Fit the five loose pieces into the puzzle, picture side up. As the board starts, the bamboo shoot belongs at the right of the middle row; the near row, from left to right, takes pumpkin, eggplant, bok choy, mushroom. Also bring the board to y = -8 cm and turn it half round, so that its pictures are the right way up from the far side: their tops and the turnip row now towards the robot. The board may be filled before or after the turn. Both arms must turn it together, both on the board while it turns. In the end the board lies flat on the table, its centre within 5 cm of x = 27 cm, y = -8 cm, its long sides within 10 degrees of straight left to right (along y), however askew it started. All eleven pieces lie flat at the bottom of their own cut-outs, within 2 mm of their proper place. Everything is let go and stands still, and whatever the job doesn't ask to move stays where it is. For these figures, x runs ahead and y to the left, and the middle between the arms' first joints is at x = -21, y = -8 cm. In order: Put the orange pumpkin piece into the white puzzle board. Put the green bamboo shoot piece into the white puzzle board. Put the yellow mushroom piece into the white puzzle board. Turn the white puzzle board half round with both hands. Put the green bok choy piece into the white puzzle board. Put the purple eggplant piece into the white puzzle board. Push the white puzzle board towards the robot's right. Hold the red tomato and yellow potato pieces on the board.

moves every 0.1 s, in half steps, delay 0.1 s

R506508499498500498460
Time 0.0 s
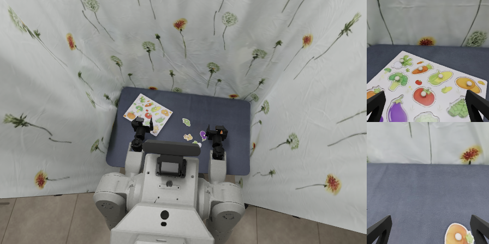C571 R559809348506540591600502492089e540794191 L441806362509536593600501491089e431794202

R510516499494502497460
R522536496486504497461 L494490497
R532552495480504500482e521506512 L490482495
R544568494476506502500e526510520 L475462490
R550574494472508503500 L461442485e467492489
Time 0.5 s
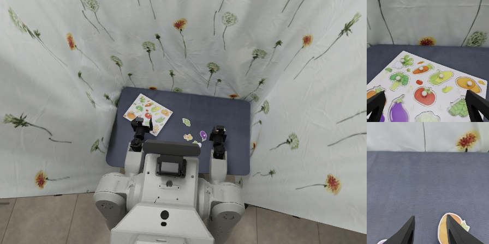C571 R563817347509549586599500489036e541795193 L440804361509536593600500490089e430794202

R546570496476508502500 L450426480e461490487
R534560503480506504500 L448420477
R521546508488502503500 L446414477
R513532511494500503500 L450414478
R505516510 L454422480504500500500
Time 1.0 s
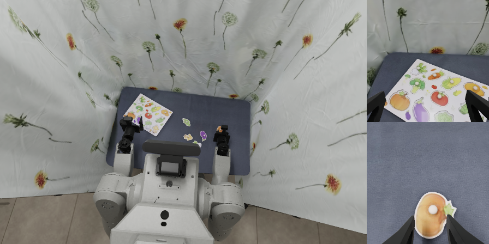C571 R572833346513564576599499484036e544797199 L427786356508536593600500491089e423792200

R503508508 L460430481
R500504504 L475456486
Re516500499 L485470491
Re516500499 L496486496e482496500
L500494498e486496499
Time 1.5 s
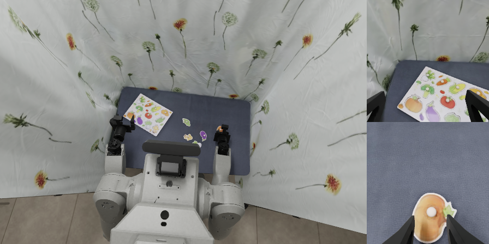C571 R573834347513564576599500484036e545797200 L419774353508534594600500491089e419792200

hold
hold
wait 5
R501510506
R501518514
R500526518
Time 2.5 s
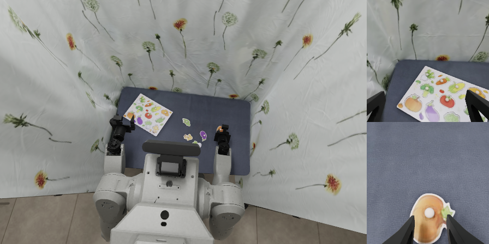C571 R574835348513564576599500484036e546798200 L419774353509535593600500491089e417791200

R500522522
R502518518
R503514514
R501506508
R500500504
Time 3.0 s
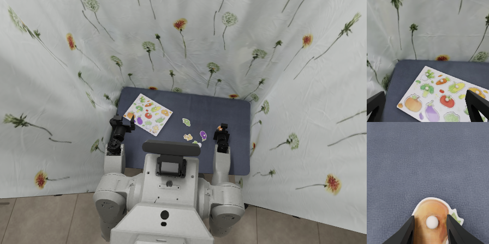C571 R574840352512564576599500484036e546799204 L419774353509535593600500491089e417791200

hold
hold
hold
R502502500500500500473
R502500500500500500473
R502490500500502500485
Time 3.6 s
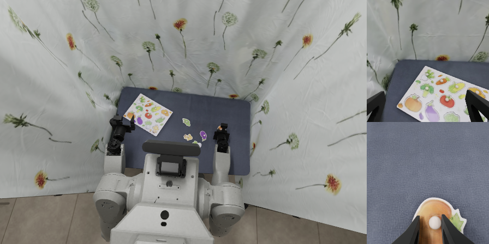C571 R574840352512564576599500484019e546799204 L419774353509535593600500491089e417791200

R500480500
R492464501498498500500
R486450503
R459456510502490500505
R431472514504482500500e518498498
